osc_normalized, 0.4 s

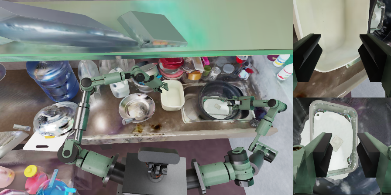R 569 -576 259, 44 37 -82, 88 0 48, 29. L 590 -51 335, 12 -62 -78, 4 -78 63, 43. Camera -172 48 1449, 52 2 -85, 8 -100 2

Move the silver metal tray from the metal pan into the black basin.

done
